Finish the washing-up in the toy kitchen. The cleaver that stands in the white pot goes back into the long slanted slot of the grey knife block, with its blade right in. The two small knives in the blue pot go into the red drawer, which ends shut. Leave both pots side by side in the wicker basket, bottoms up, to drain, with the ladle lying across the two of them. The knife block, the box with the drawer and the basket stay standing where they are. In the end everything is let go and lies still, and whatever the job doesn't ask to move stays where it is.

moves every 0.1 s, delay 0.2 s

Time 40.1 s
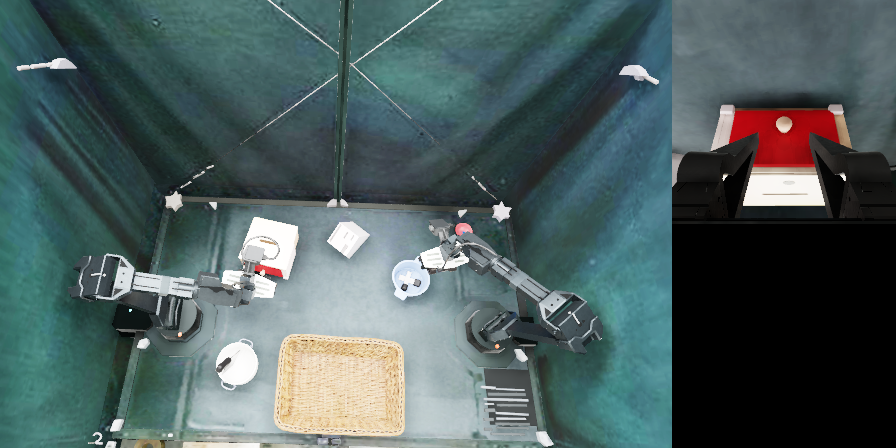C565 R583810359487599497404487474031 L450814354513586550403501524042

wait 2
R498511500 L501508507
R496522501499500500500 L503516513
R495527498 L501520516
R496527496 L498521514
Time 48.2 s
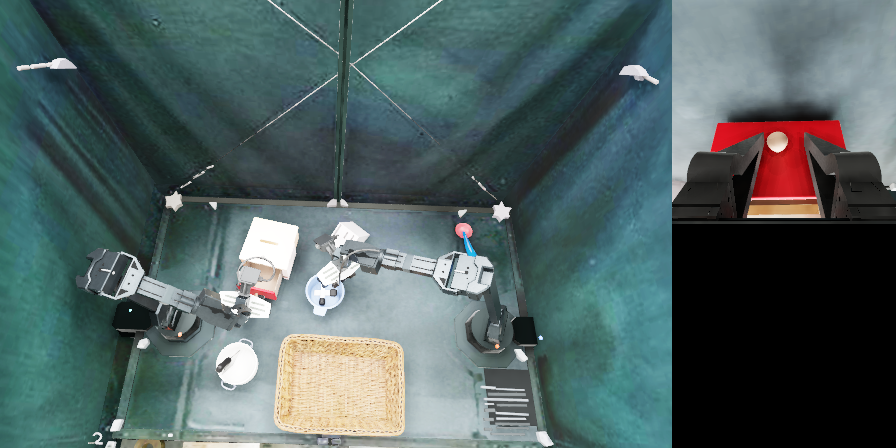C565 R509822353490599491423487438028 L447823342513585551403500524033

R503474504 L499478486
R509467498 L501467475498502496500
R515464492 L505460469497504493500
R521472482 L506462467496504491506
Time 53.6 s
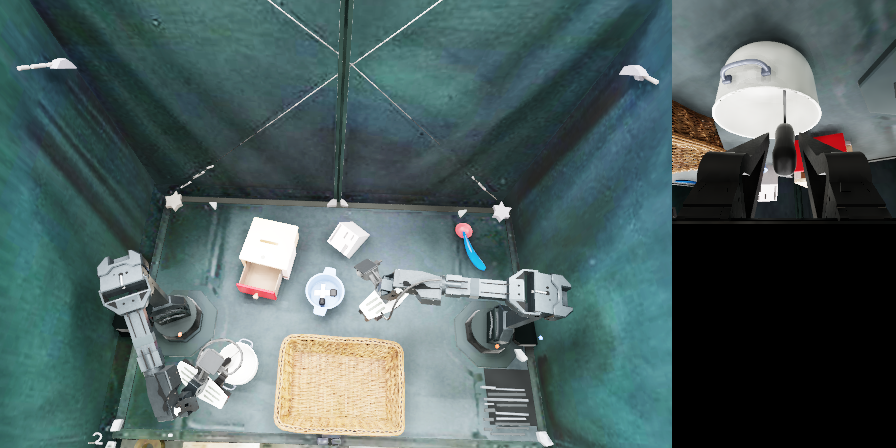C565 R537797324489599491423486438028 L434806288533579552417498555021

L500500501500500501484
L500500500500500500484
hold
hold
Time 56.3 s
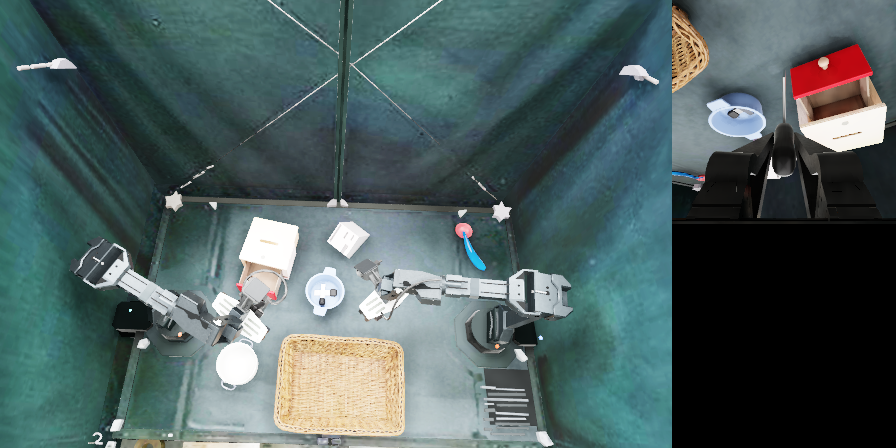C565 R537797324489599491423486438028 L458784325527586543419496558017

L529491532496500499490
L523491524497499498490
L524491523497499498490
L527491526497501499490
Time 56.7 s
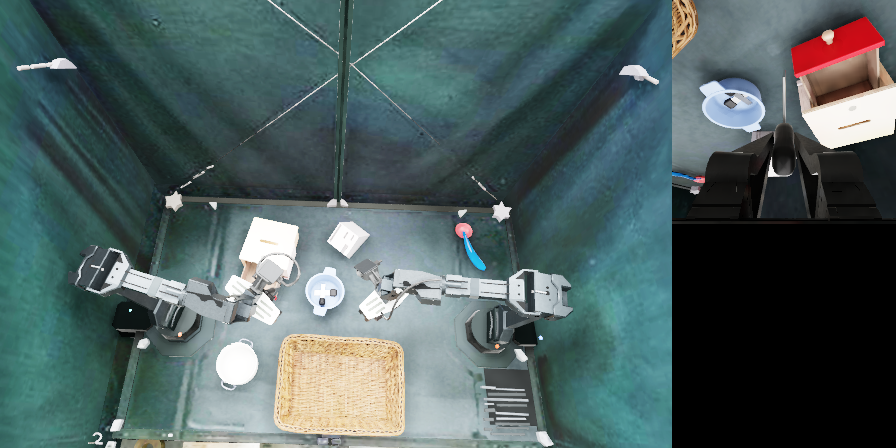C565 R537797324489599491423486438028 L465782334526588540420497559017

L530490532496500498490
L523491526497499498490
L524490525497499497490
L527490527497501498490
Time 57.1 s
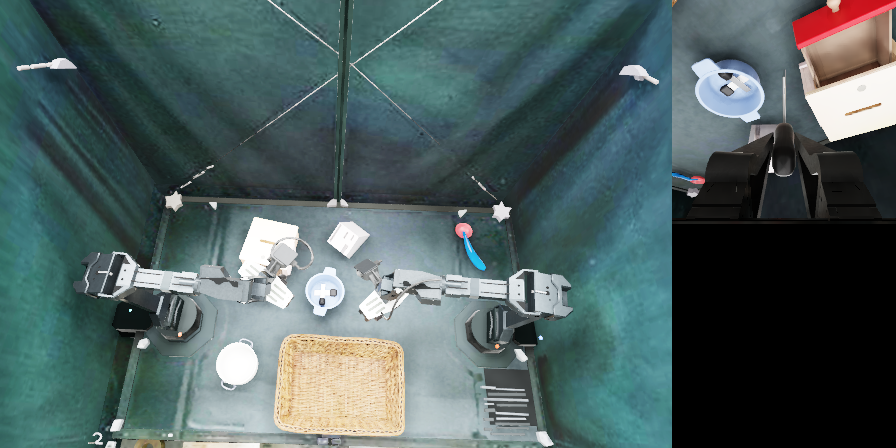C565 R537797324489599491423486438028 L472781343524590537420497560017

L530488534497500498490
L524489526498499497490
L523490525498499497490
L527490527497501498490
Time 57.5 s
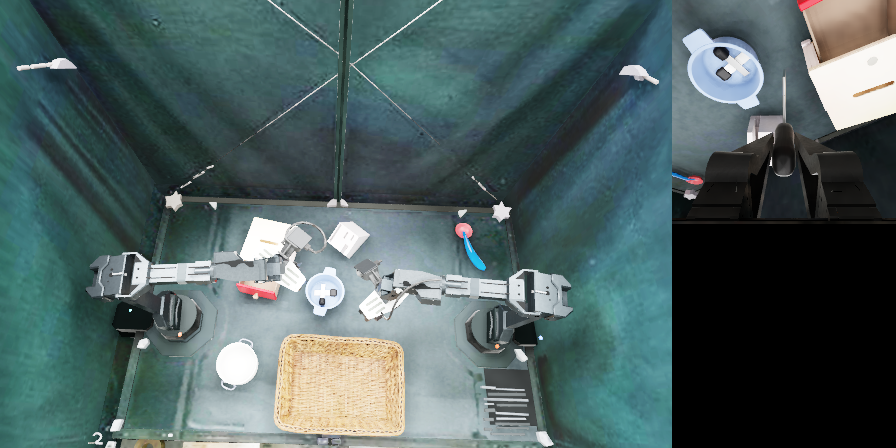C565 R537797324489599491423486438028 L479780352523591534421497561017

L529490534497500498490
L523491528498499497490
L522493527498500497490
L525494529497501497490
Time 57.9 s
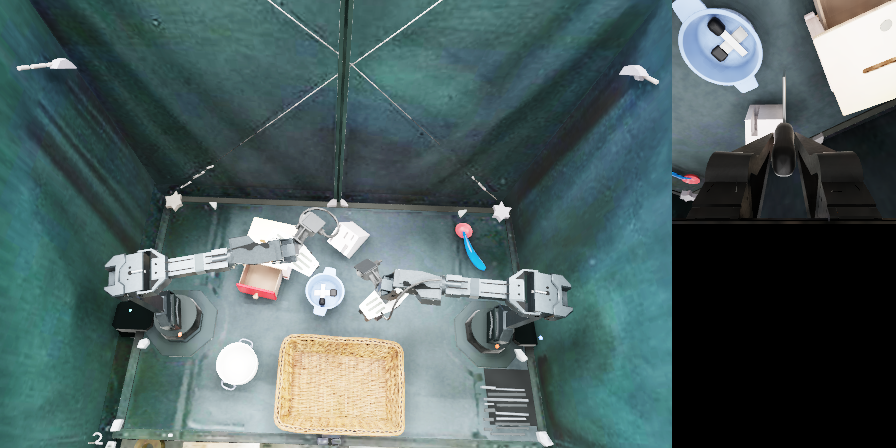C565 R537797324489599491423486438028 L486780361522593530421498562017

L527494535497500497490
L520493528498499497490
L520494526499499497490
L521495524499500497490
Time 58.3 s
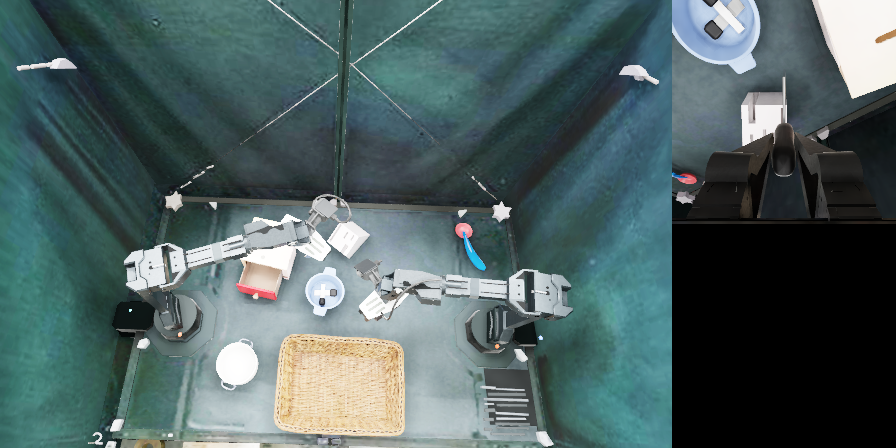C565 R537797324489599491423486438028 L493782369521594527422499563017

L520495524499500497490
L517493522500500497490
L514492517500500496490
L511493512500500496490
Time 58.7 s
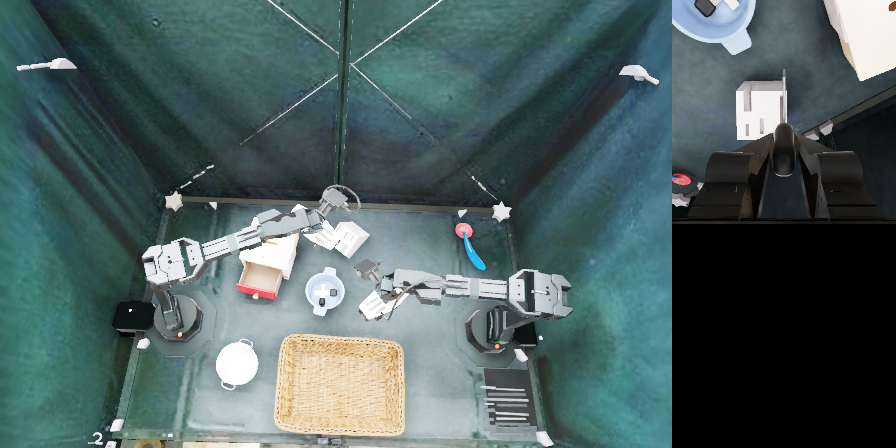C565 R537797324489599491423486438028 L499784378519595524423500564017

L509494511501499496490
L509494510501499496490
L508495509501500496490
L508493509501500495490
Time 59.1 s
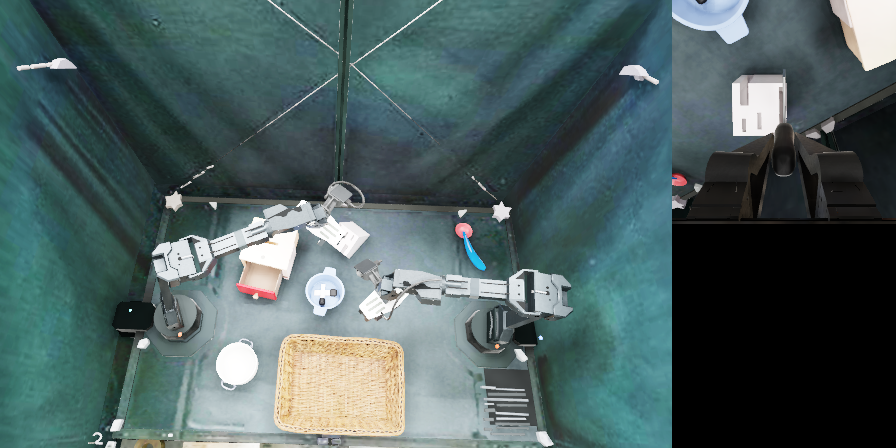C565 R537797324489599491423486438028 L501786380519595523423500564017

L508493509501500495490
L508493509501499495490
L507491507502499495490
L506488506502499495490
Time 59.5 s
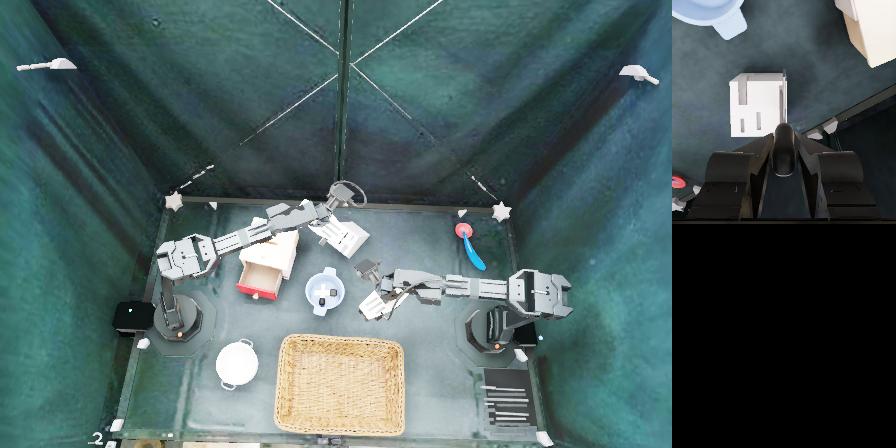C565 R537797324489599491423486438028 L502788382519595523423500564017

L505488504501499496490
L504488504501499496490
L504488504502499496490
L504487504502499496490
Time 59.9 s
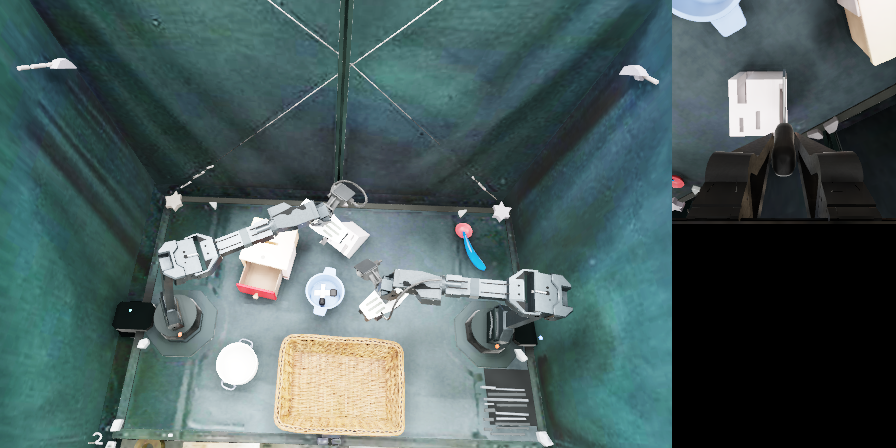C565 R537797324489599491423486438028 L503789382519595523423500564017

L502488504501500496490
L501492502
L500493501
L500493500
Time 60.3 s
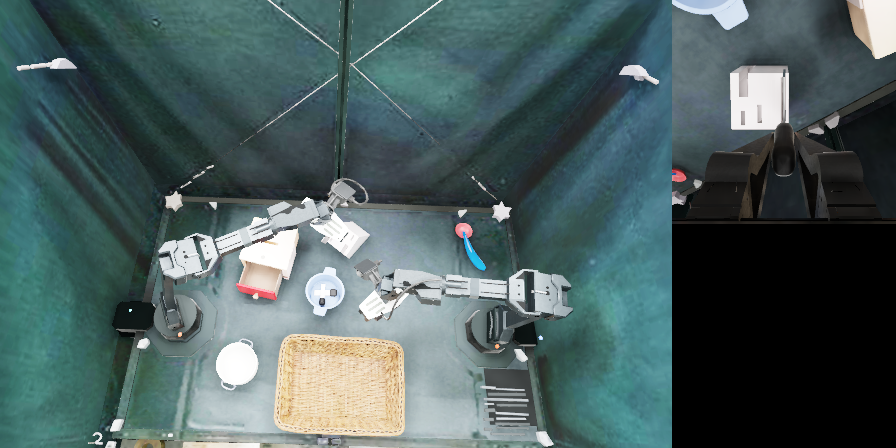C565 R537797324489599491423486438028 L504787383521595523423502564017

L500494499
L500497500
hold
hold
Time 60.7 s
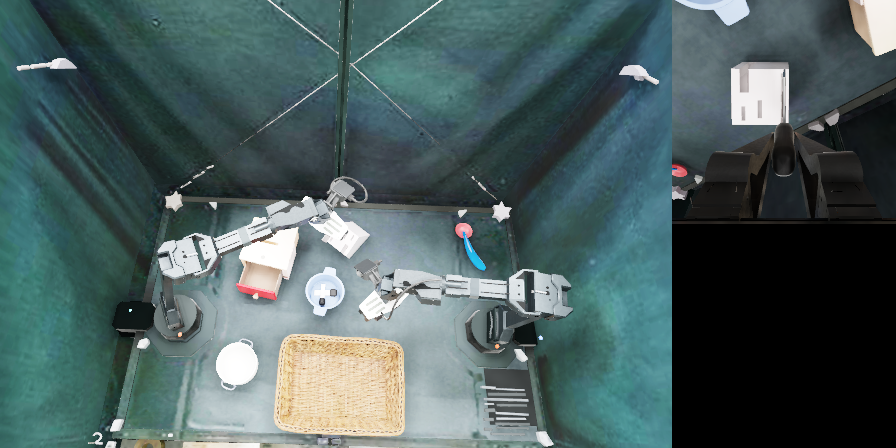C565 R537797324489599491423486438028 L504786384523594524423503564017

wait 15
L501502501
L502505504
L503510504
L503511505
L503513504
L503515503
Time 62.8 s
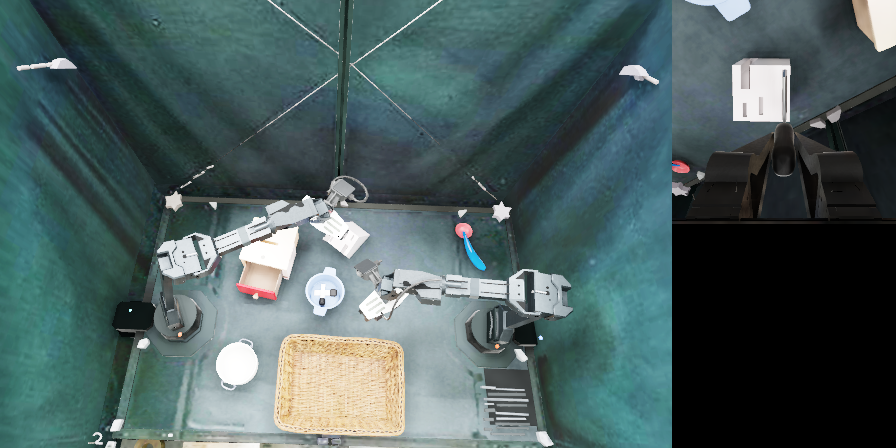C565 R537797324489599491423486438028 L505785384525594524423504564017

L504516503
L505517501
L505516501
L503513501
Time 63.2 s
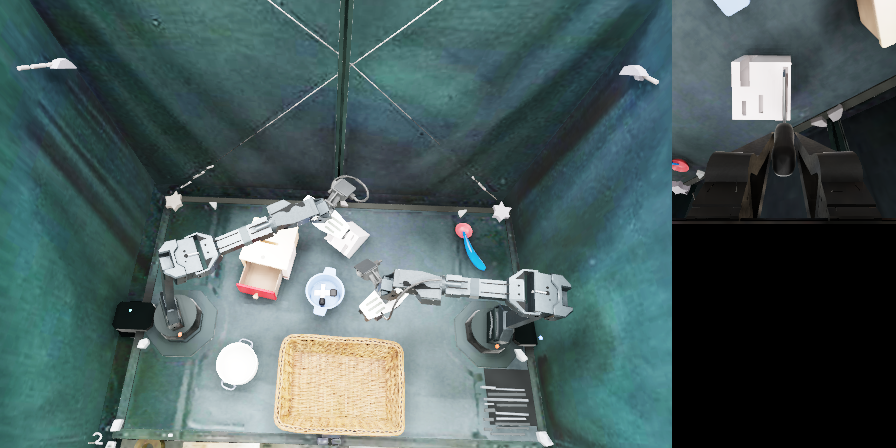C565 R537797324489599491423486438028 L506787385525594524423504564017

L503511501
L502509500
L502509500
L501509500
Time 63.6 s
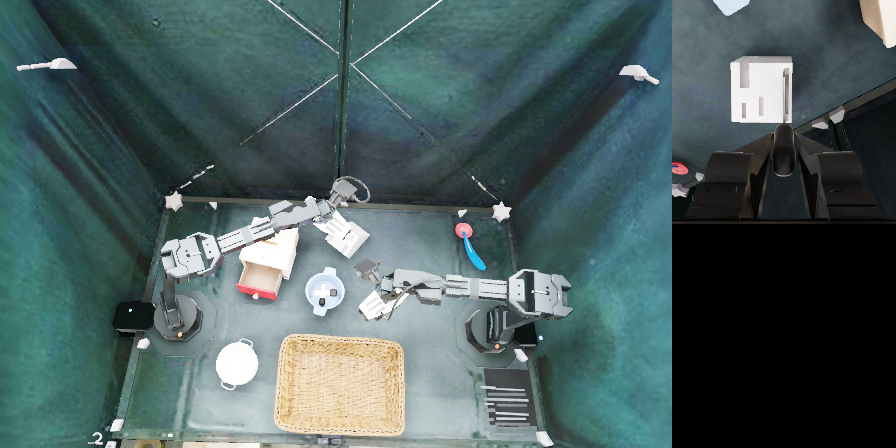C565 R537797324489599491423486438028 L506788385525594524423504564017

L501510500
L501507500
L501505499
L501503500
hold
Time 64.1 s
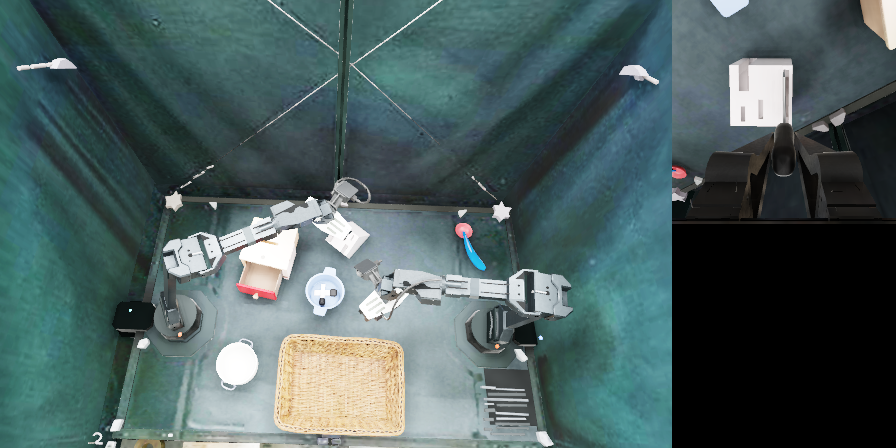C565 R537797324489599491423486438028 L507790385523594524423503564017

hold
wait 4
L499502500503499498490
L498503501506499495490
L497504498509500493490
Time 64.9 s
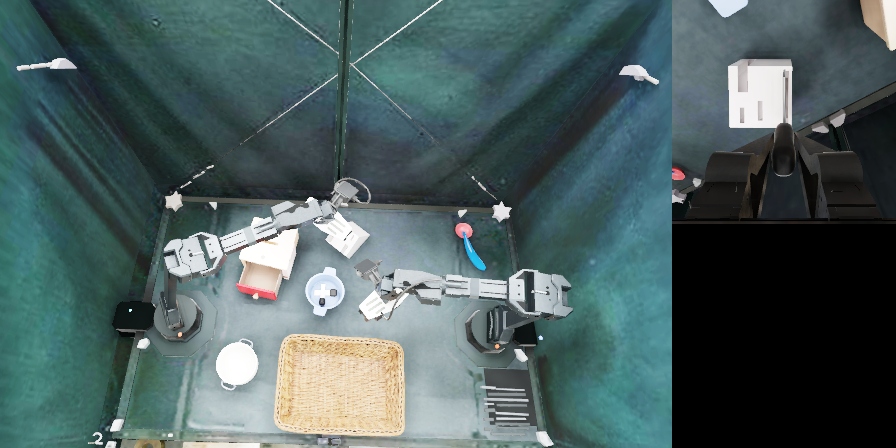C565 R537797324489599491423486438028 L507791386523594525423503563017

L495503496511501492490
L495504495512501491490
L495505495512501491490
L497508498508501494490
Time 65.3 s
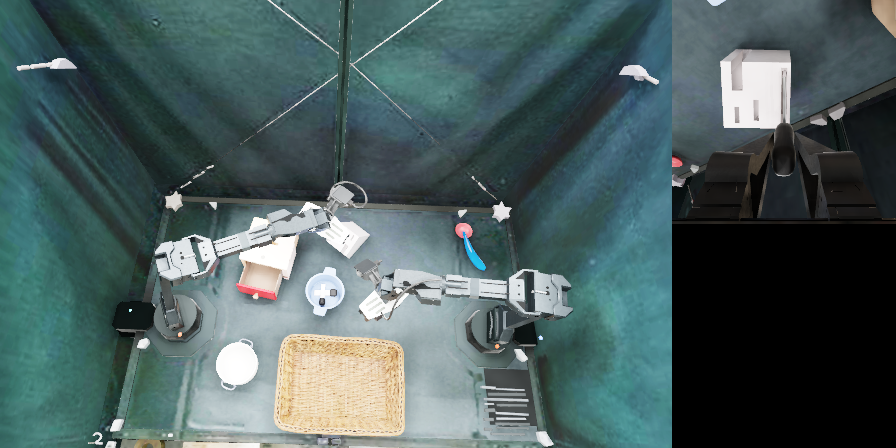C565 R537797324489599491423486438028 L507794386531588536422502563017

L500509501505502496490
L501510505502501498490
L502511506
L503516508
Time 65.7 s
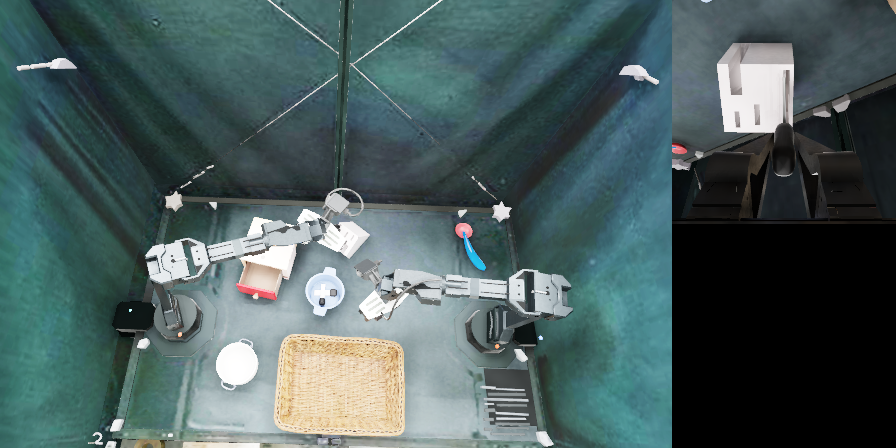C565 R537797324489599491423486438028 L508796386538583542424502564017

L503519508
L502513506
L500507504
L499504502
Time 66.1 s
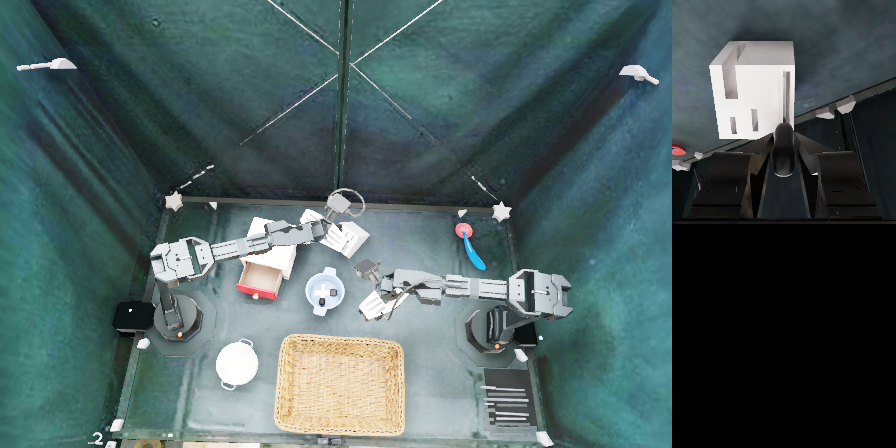C565 R537797324489599491423486438028 L509801388538583542424502565017

L498503502
L498502502500499500518
L498502502500499500518
L498503501500500501514
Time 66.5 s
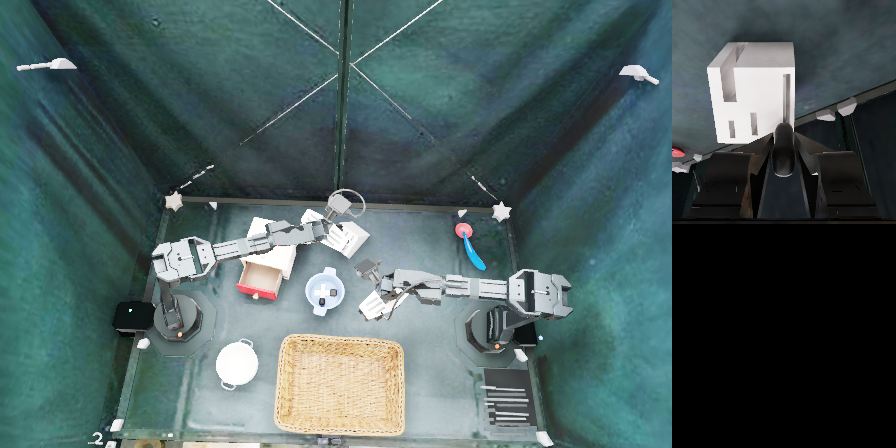C565 R537797324489599491423486438028 L510801389538582542424503564019

L497503501
L498502501
L497503501
L498502501
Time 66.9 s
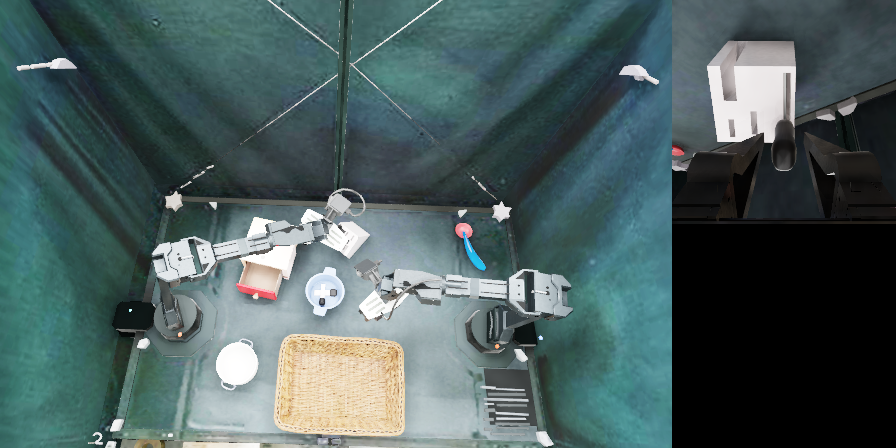C565 R537797324489599491423486438028 L509801389538582542423503564033

L493490495
L489479488
L484474476499501501500
L482473467499503501500
L486480465499504501500
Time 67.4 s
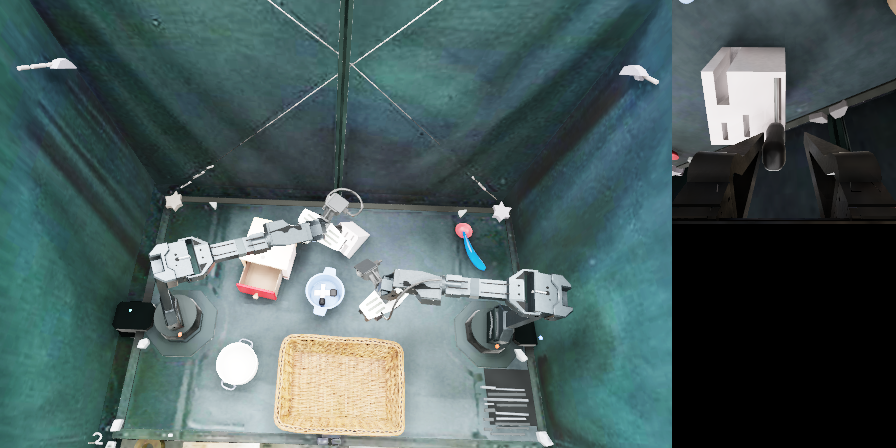C565 R537797324489599491423486438028 L506800388535584542422501563033

L486489463498504502500
L484495461497504503500
L482498459497504504500
L488498468498504502500
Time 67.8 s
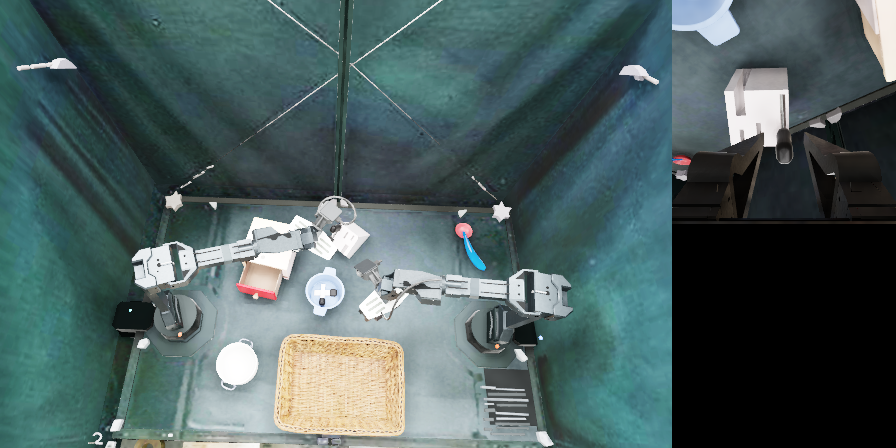C565 R537797324489599491423486438028 L500795377533586539425499566033

L487499469497504502500
L484501466497503503500
L481500460496504504500
L488500467497504503500
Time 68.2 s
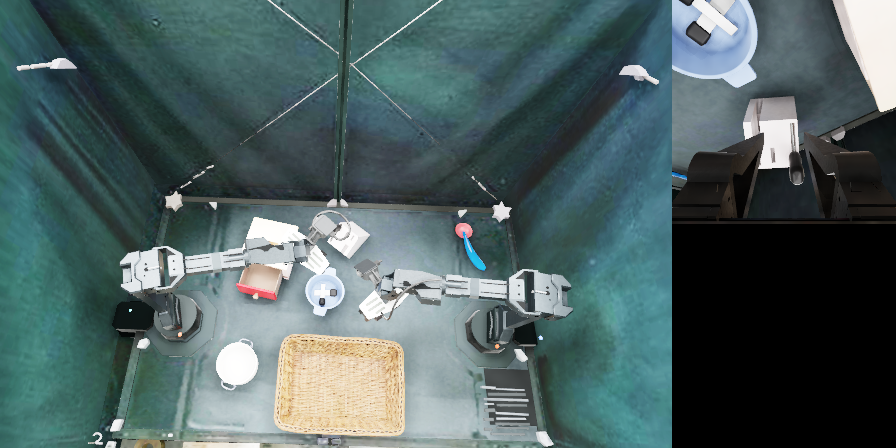C565 R537797324489599491423486438028 L494796367530589535427498569033

L487499469497503502500
L484501467497503503500
L481502460497504504500
L487502468498504503500
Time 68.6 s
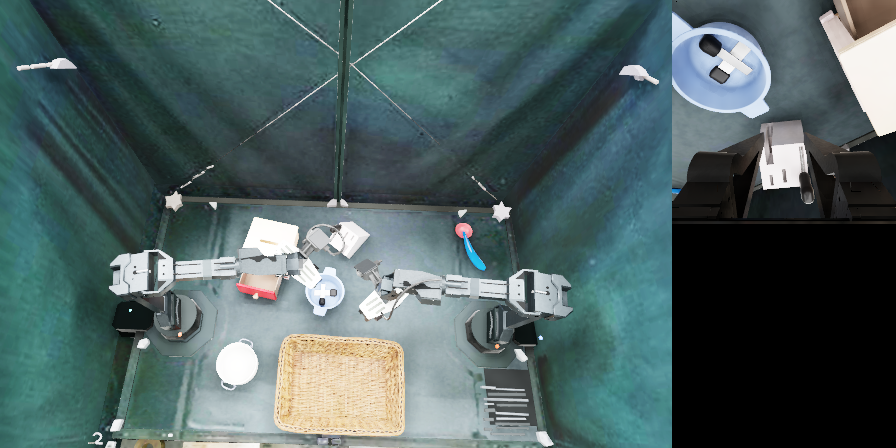C565 R537797324489599491423486438028 L488798355527591530430496572033

L487502469497503503500
L484503467497503504500
L480504461496504505500
L486503469497504504500
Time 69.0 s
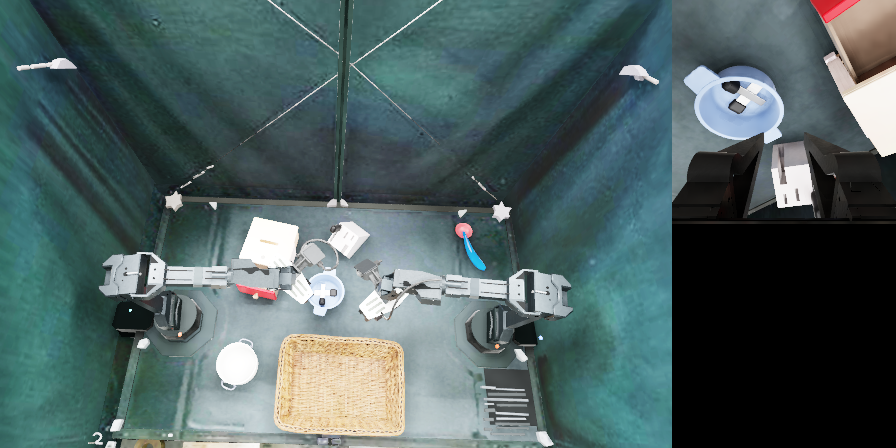C565 R537797324489599491423486438028 L482799345523593527433495574033

L486503470497503504500
L483504467497503504500
L480505461497504505500
L486503469497504503500
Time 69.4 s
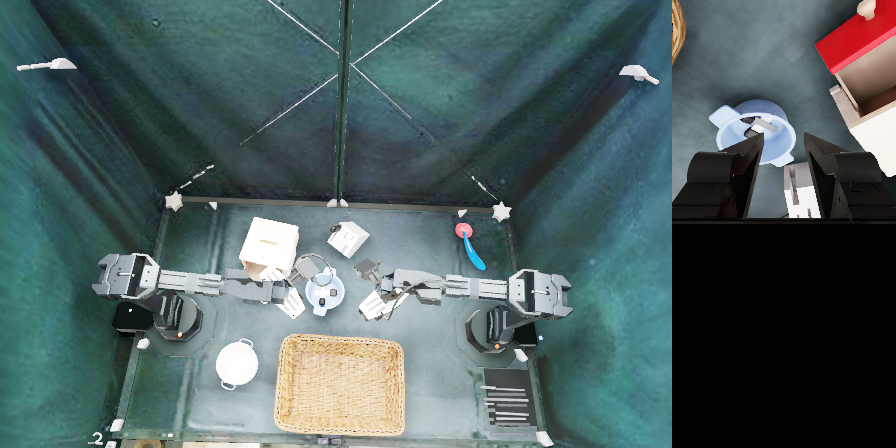C565 R537797324489599491423486438028 L477800334519595523436494577033

L485503470497504504500
L482504468497503505500
L479506461497504506500
L485504470498503504500
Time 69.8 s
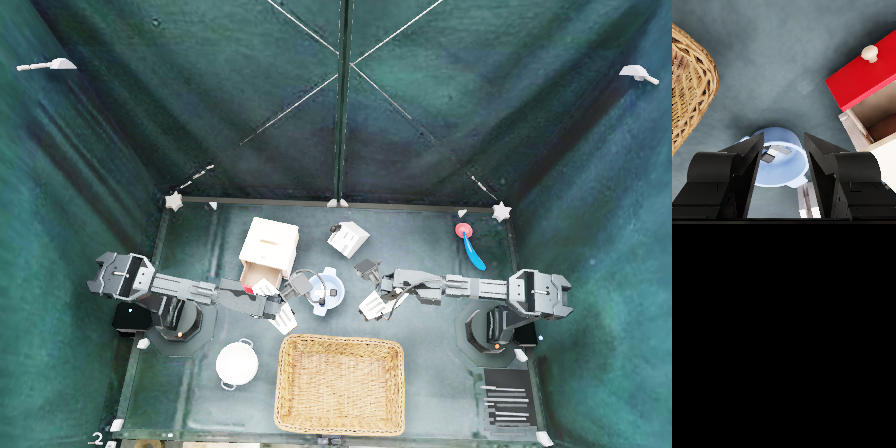C565 R537797324489599491423486438028 L471802323515597519440494580033

L485504471498503504500
L482505468497503504500
L479506461496505505500
L484504471497504504500
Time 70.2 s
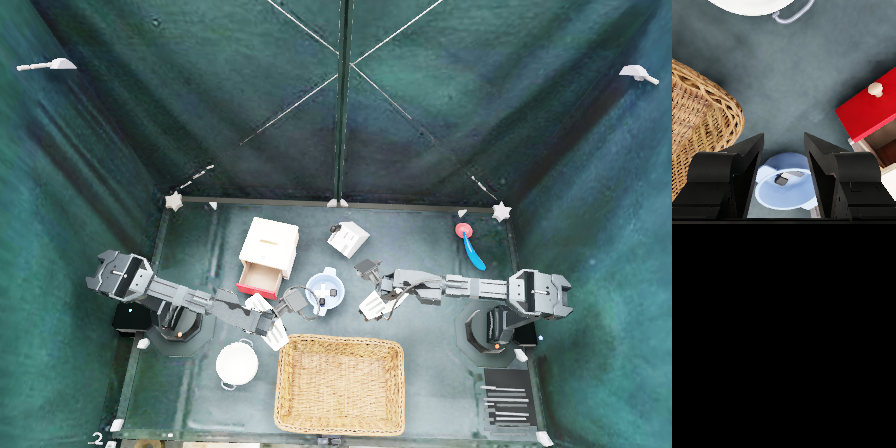C565 R537797324489599491423486438028 L466803313511598516443493582033

L483504472498503505500
L481505468497503505500
L478506461497504506500
L483506471498503505500
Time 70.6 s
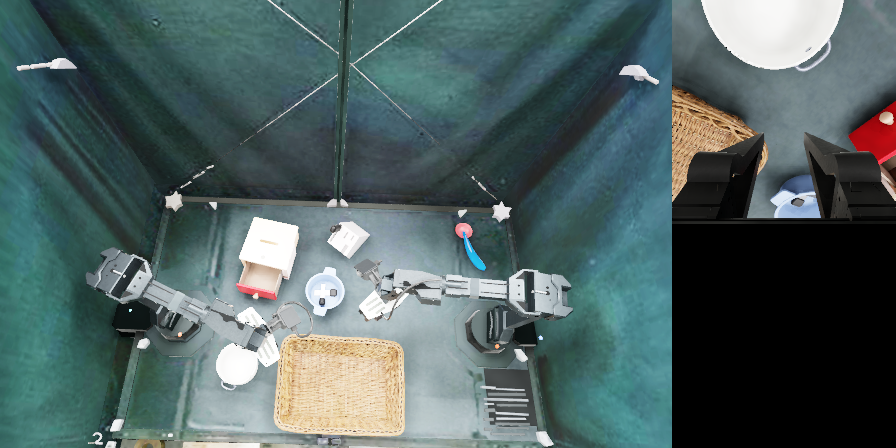C565 R537797324489599491423486438028 L461804304507599512446494584033

L484506472498503505500
L484506471498503505500
L483506468498504505500
L485504471498504505500
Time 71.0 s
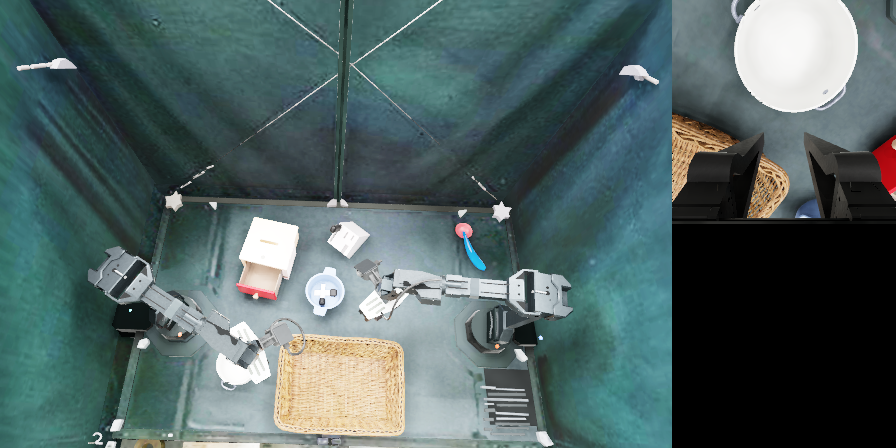C565 R537797324489599491423486438028 L454806292502600508450494587033

L490503480498502504500
L493501483498501502500
L494501484499501502500
L494500484
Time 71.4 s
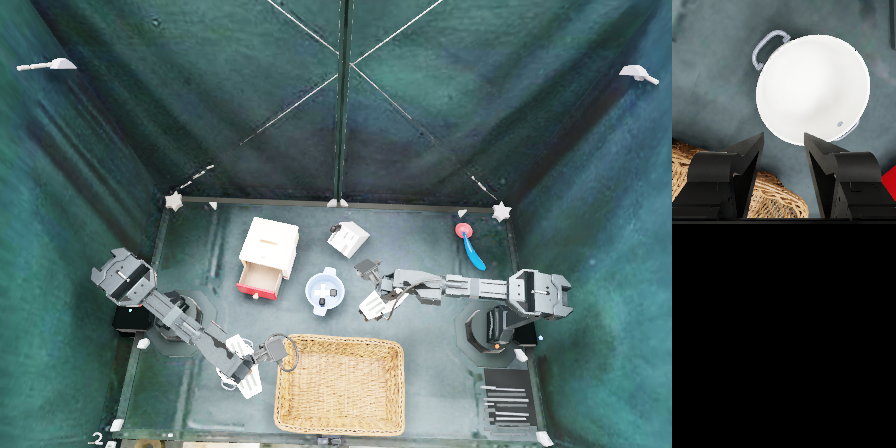C565 R537797324489599491423486438028 L450808286498600507453493588033

L495500485499502501500
L496500486
L497500487498501501500
L496500487
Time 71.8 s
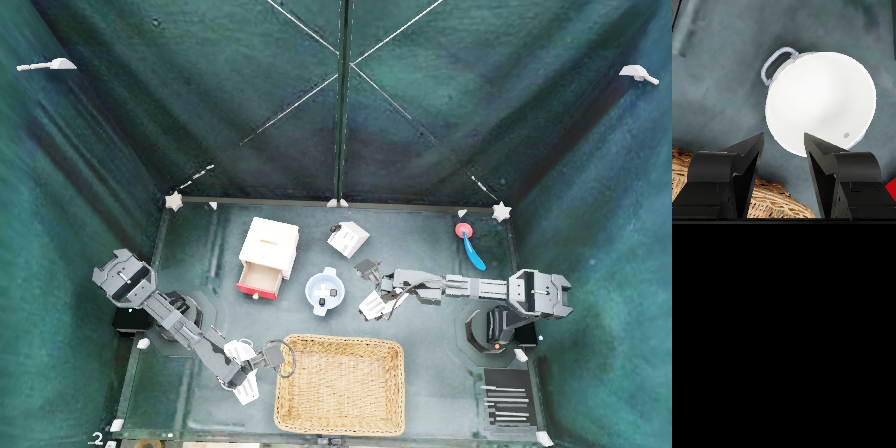C565 R537797324489599491423486438028 L448808282496600506455493589033

L497500487499501502500
L497500489
L498499492
L500499494
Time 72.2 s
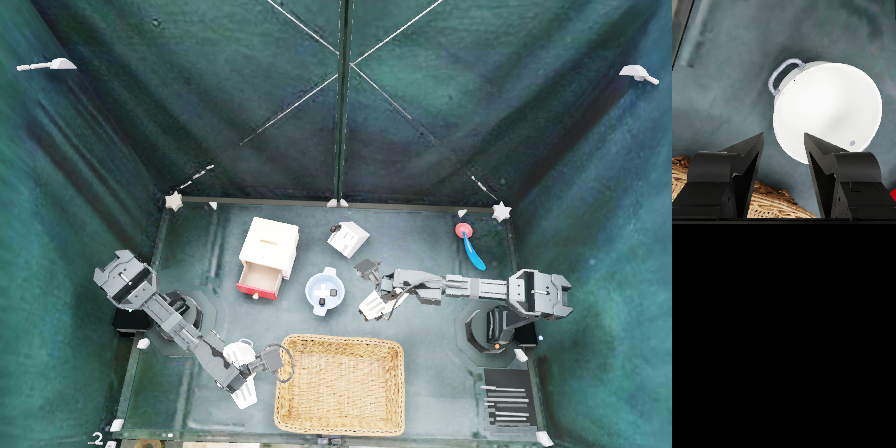C565 R537797324489599491423486438028 L447809279495600505456493589033

L500499495
L500500495
L500499496
hold
